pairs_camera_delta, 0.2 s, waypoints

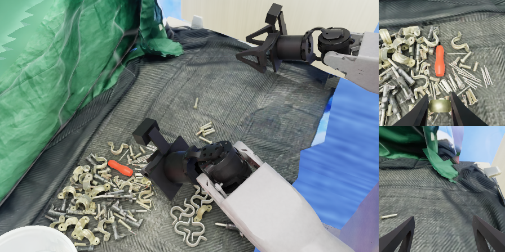R 139 -193 876, -84 -12 53, 44 -72 54, 65. L -83 84 715, -65 10 75, 52 -67 54, 24. Camera 684, 0 -63 -78

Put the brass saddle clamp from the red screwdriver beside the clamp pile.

R: rotation rx=+0.0 ry=-0.1 rz=+0.0 grip=-5 | L: position x=+32 y=+15 z=-10 rotation rx=+0.0 ry=+1.5 rz=+1.8 grip=-6
